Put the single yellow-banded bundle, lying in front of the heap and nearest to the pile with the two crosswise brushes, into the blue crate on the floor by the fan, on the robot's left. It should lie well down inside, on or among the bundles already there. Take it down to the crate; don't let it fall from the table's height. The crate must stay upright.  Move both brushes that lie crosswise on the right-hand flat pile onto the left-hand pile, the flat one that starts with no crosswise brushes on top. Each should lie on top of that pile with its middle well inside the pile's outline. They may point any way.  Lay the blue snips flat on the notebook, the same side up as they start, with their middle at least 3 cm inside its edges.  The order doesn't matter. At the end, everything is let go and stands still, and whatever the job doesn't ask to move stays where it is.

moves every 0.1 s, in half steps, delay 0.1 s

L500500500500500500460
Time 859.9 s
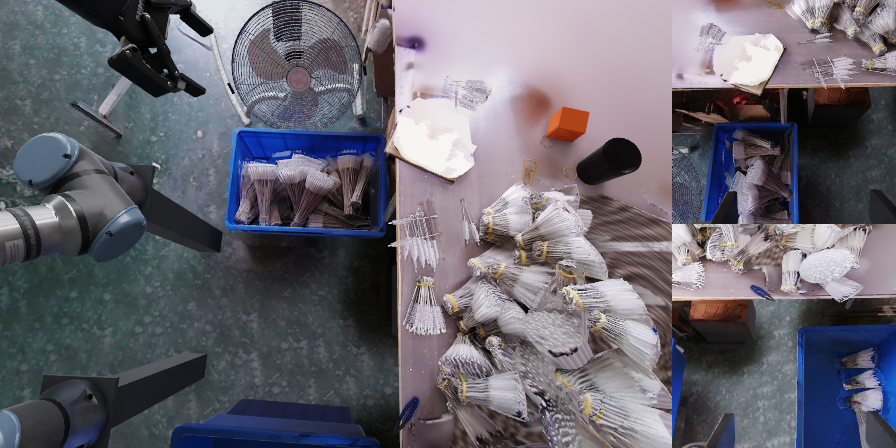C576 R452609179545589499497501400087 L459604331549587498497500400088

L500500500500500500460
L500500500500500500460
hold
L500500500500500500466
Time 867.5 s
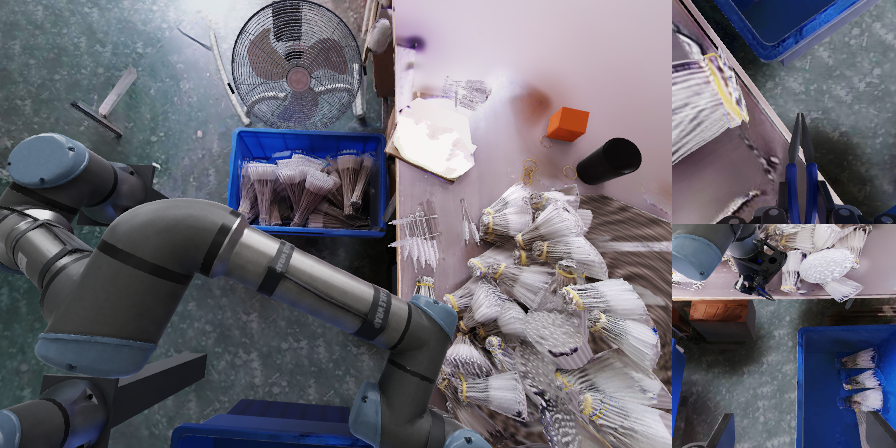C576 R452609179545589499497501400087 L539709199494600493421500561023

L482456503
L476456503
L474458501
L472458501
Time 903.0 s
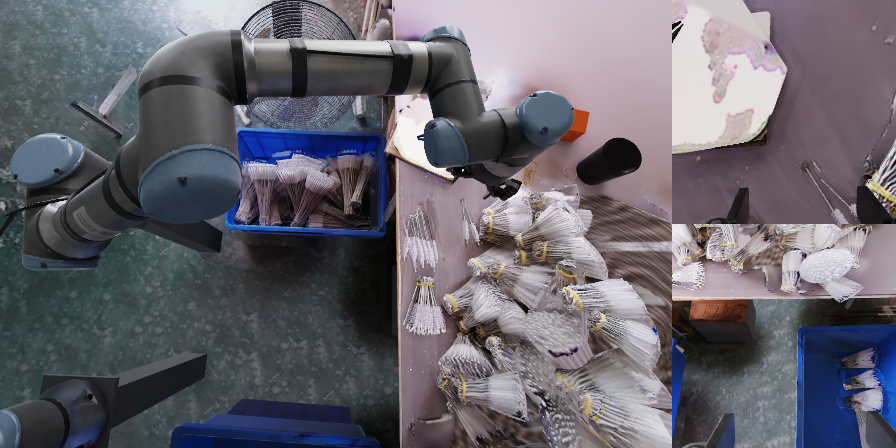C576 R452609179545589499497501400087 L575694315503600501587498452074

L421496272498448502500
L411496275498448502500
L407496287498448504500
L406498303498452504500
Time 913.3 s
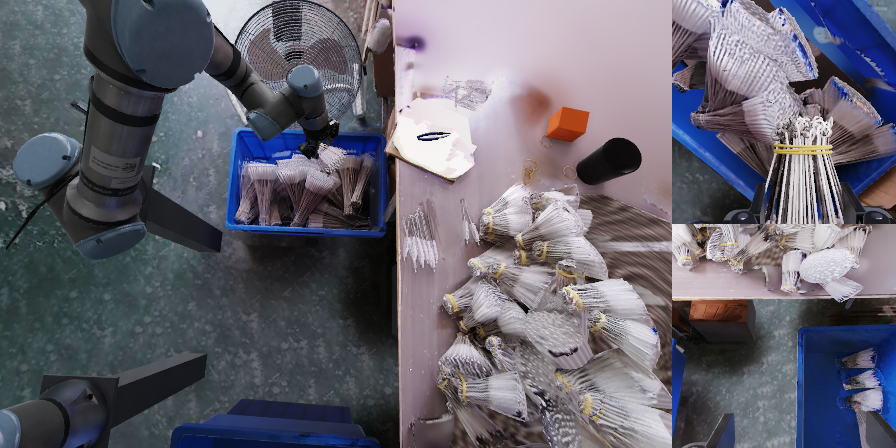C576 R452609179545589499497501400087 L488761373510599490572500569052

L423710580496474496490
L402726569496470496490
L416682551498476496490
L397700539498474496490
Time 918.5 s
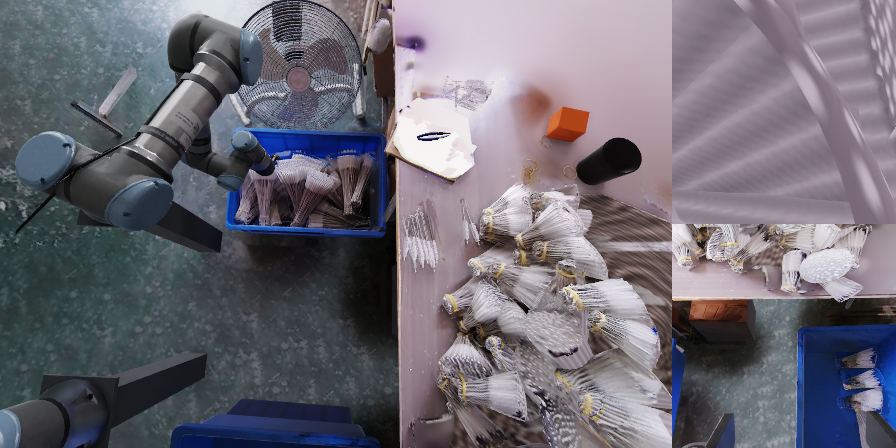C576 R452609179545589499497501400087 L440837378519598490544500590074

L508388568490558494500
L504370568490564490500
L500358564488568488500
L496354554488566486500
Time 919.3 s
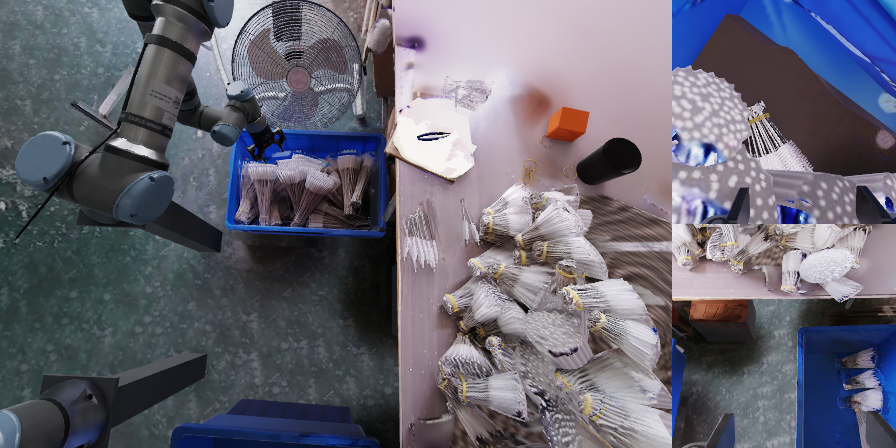C576 R452609179545589499497501400087 L440807392518595474581501558074

L496464504498514496500
L498482502498508498500
L500492500
hold
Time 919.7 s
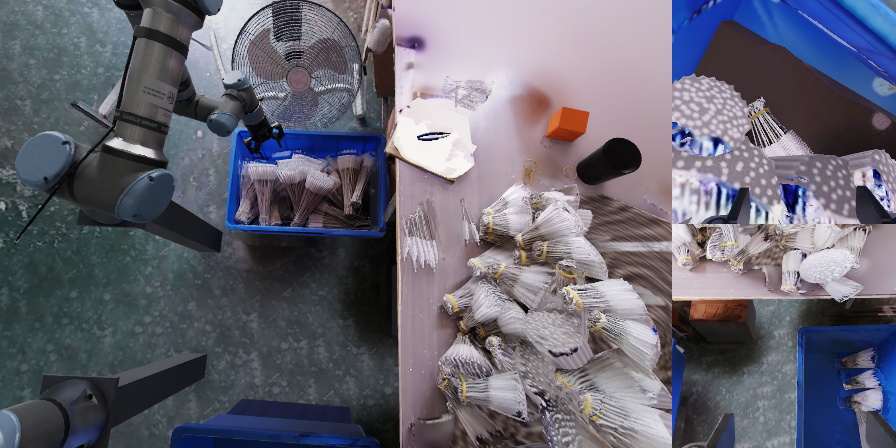C576 R452609179545589499497501400087 L440803393518594471585500553074

hold
hold
hold
hold
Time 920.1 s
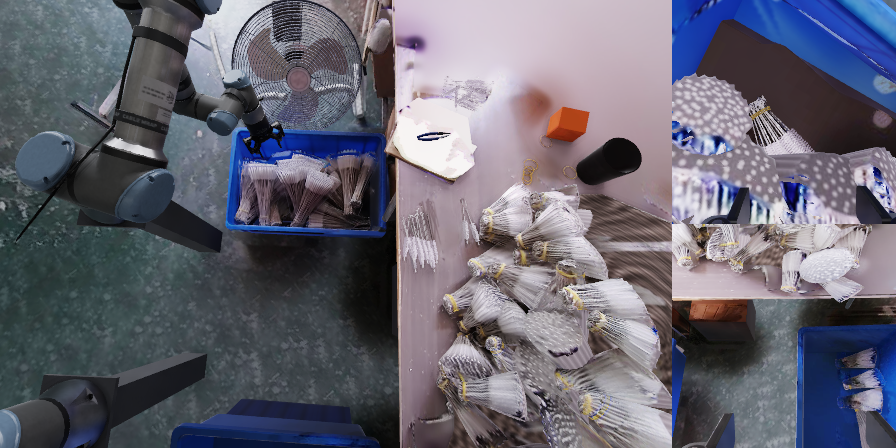C576 R452609179545589499497501400087 L440802392518594471585500553074

hold
hold
hold
hold
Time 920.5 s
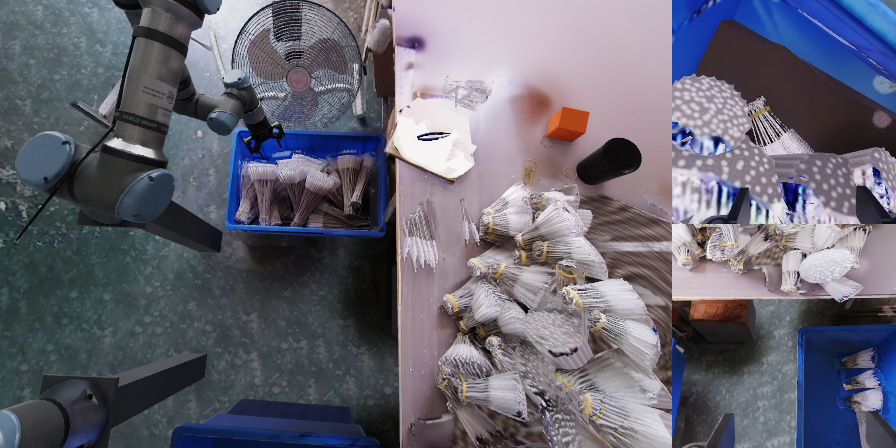C576 R452609179545589499497501400087 L440802393518594471585500553074

hold
hold
hold
hold
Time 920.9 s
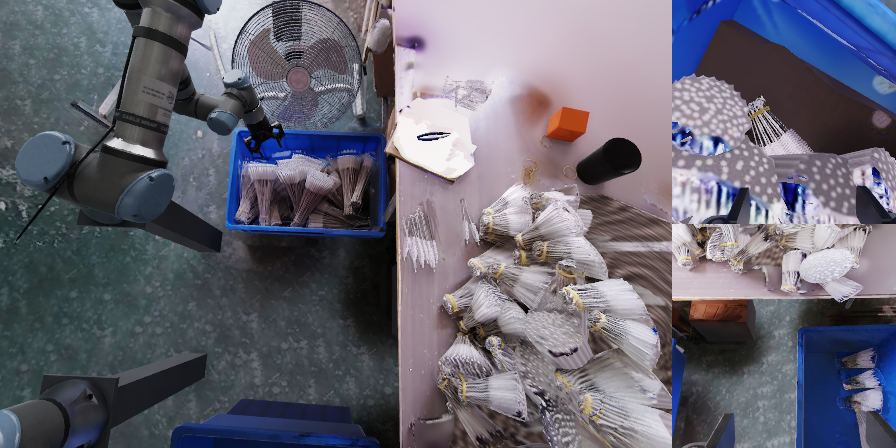C576 R452609179545589499497501400087 L440802393518594471585500553074

hold
hold
hold
hold
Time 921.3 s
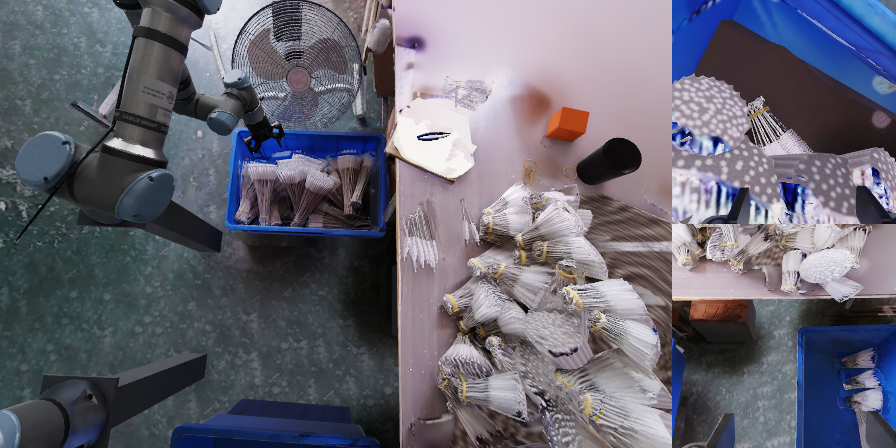C576 R452609179545589499497501400087 L440802393518594471585500553074

done
